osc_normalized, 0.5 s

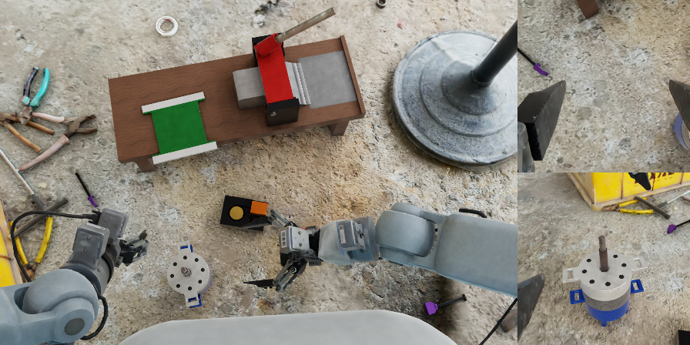R 239 30 249, 0 91 -42, 100 0 0, 101. L 307 251 228, 53 -7 -84, -31 -94 -12, 72. Camera 104 7 1197, 29 -2 -96, -5 -100 0

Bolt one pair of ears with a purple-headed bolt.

[0.000, 0.000, 0.000, 0.000, 0.000, 0.000, -1.00, 0.240, 0.299, -0.014, -0.023, -0.218, 0.277, 0.31]
